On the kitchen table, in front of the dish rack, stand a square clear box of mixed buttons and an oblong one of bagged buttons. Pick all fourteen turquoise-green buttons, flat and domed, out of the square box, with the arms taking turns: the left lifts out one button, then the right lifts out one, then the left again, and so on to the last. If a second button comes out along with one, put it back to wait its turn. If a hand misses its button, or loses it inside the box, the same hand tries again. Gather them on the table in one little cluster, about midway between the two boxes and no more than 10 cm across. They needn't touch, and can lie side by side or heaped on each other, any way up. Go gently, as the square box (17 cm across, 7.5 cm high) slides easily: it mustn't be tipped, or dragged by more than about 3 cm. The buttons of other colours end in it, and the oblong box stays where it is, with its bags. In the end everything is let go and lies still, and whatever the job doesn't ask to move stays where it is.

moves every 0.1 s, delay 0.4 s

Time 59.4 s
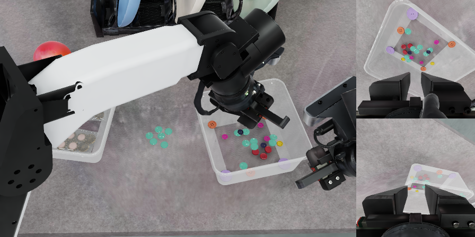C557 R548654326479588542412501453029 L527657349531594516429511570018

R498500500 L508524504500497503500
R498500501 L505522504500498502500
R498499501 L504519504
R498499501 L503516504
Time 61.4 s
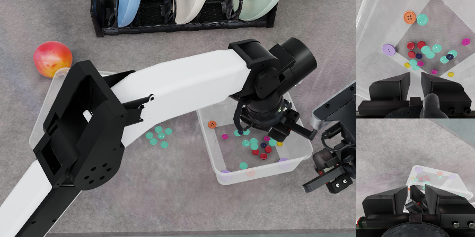C557 R550654325478588542413501451029 L539676352528595514425512564018

hold
hold
L501502501
L502505501501499500500
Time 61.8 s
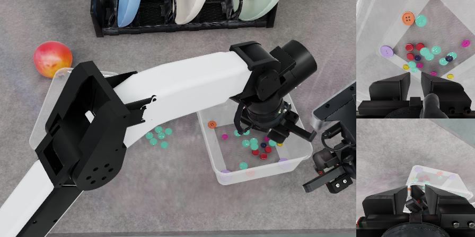C557 R550654325478588542413501451029 L538677352526595514424511564018

L501507501
L501508500
L499508500
L499506500
L499503500500500500490
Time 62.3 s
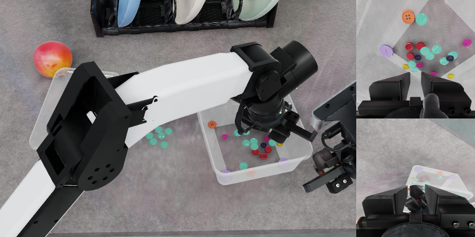C557 R550654325478588542413501451029 L539677353527595516424511564018

L499502500500500500490
L499502500500500500495
L498502499
L498502499
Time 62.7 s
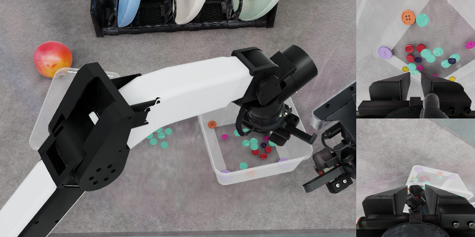C557 R550654325478588542413501451029 L539679353527595516424511564016

L498490499
L497478499
L494459499
L491445501
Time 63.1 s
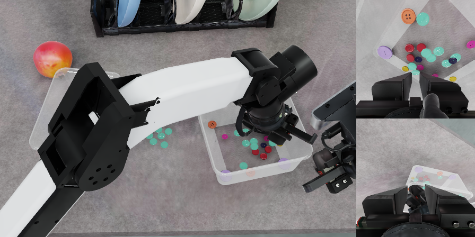C557 R550654325478588542413501451029 L540679353528595516424511564013

L487448500
L483459500
L487479500
L495490500
